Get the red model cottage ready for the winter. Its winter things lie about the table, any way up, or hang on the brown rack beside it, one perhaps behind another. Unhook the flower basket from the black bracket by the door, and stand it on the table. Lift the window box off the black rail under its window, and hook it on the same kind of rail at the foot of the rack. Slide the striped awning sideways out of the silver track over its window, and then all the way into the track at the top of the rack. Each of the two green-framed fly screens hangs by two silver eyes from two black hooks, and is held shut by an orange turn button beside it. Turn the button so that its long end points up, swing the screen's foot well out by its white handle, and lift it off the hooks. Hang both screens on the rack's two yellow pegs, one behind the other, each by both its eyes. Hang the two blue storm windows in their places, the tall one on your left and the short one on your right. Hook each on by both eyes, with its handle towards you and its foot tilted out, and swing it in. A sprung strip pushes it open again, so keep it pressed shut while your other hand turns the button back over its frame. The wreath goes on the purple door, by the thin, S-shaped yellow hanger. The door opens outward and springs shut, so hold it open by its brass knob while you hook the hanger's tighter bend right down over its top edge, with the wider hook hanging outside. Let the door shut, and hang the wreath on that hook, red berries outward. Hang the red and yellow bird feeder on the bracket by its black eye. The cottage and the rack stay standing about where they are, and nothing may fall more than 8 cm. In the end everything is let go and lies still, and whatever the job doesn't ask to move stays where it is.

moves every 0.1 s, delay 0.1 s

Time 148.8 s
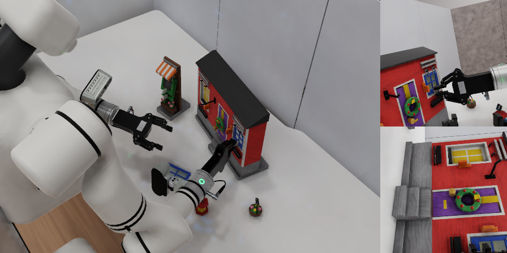C547 R525716439556505582505400502012e481667342 L484715441592516464461518410054e381656478

R501502500 L532497501496488503495
R501502500 L532497501495489504495
R501502500 L535497501495488504495
R501502500 L536495501495488504495
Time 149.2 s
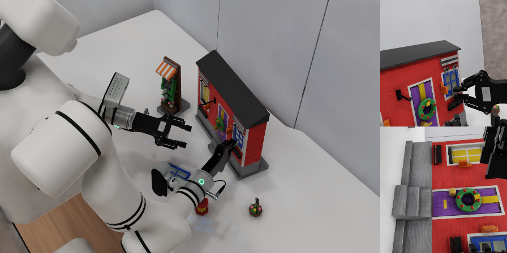C547 R525716439557504582504400502012e480667342 L498714441596520480477512403047e381661472

R501502500e495501497 L531496501495489504495
R501502500e495502497 L525496503495490502495
R501502500 L520497502495492502495
R501502500 L517498502496494502495e509506485
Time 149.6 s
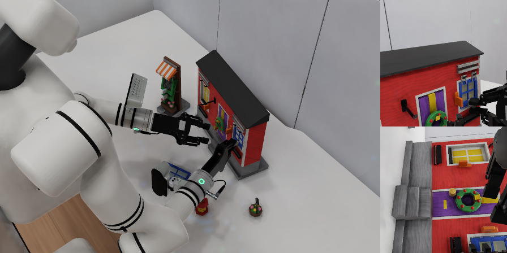C547 R525716439556504582504400502012e479667342 L510712442597523492491507401040e384666461

R501502500 L514498502496495501495e508504489
R501502500 L509498501497497501495
R501502499 L507499501498498501495
R501502499 L507499502498497501495
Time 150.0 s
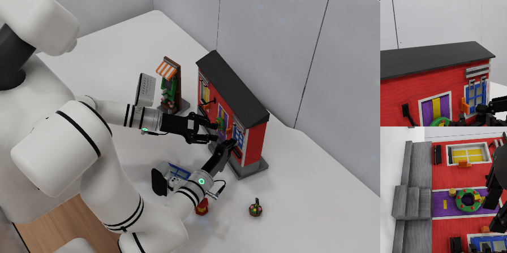C547 R525716439557504582505400502012e479667342 L515711443597525497496503400033e386668456

R501502500 L508499501498497500495
R501502500 L507500501497497500495e506501495
R501502500 L507499502498497501495
R501502499 L507498502498498501495
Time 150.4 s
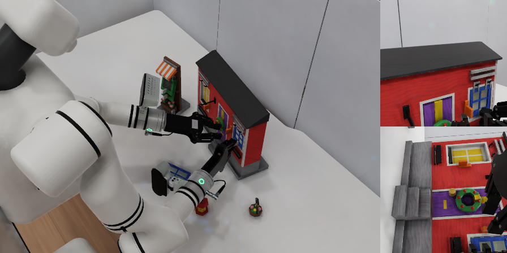C547 R525716439557504582505400502012e479667342 L517711444597525500500501400027e388669453

R501502499 L503499500498499500495
L501500500500499500495
L501500500500500500495
L500500500499500500495e502499504
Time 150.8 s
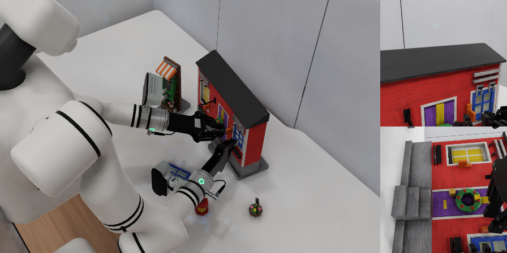C547 R525716439557504582505400502012e479667342 L518711444597526501501500400020e388669451

L500500500500500500495
R501502500 L501500500500500500495
R501502500 L501499500
R501502499
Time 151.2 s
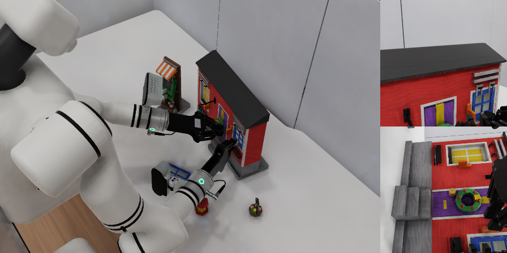C547 R525716439557504582505400502012e479667342 L519711444597526501501500400013e389669451

R501502499
hold
hold
R501502500
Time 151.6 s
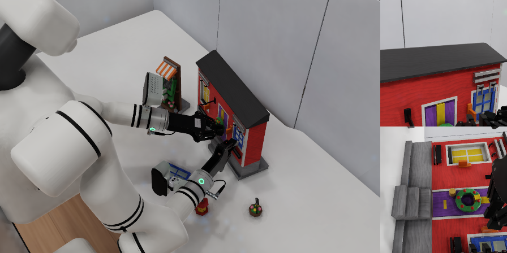C547 R525716439557504582505400502012e479667342 L519711444597526501501500400013e389669451

hold
R501502499
R501502499 L504501500
R501502499 L508502500
L511503500
L512502501
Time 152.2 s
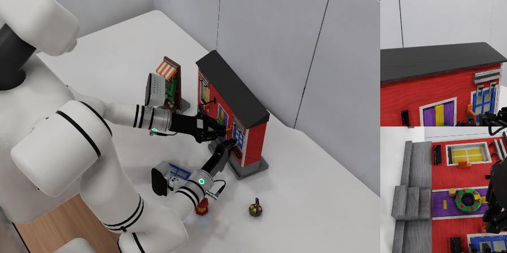C547 R525716439557504582505400502012e479667342 L521712444597526501501500400013e391669452

L507501500
L503500500505501500495
L501500500510502500495e504498507
L500500500521505500500e503498508
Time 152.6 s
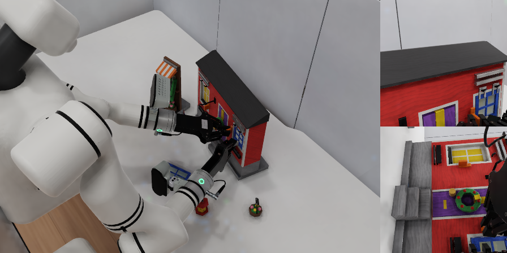C547 R525716439557504582505400502012e479667342 L523712444597526502500506400010e394668452

L500500500529508500500
L500500499536510500500
L500501499541511501500
L500501500542511501500
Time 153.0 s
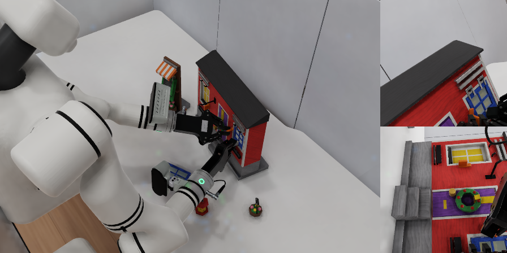C547 R525716439557504582505400502012e479667342 L523712444597525501488552415009e394668453

L500501500541511501500
L500501500541511501500
R500501500499500500508 L500500500540511501500e499501497
L500500500533509500500e499500499
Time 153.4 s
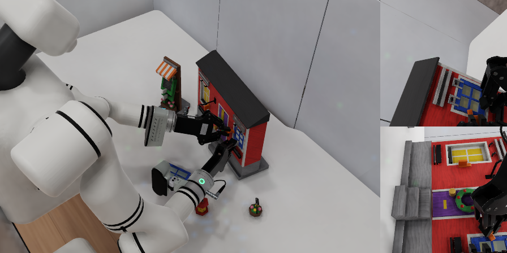C547 R526716439557504582505400502012e479667342 L523712444597526501476591466009e393669450

L500500500524506500500
L500500500518504500500
L500500500509502500500
L500500500504501500500
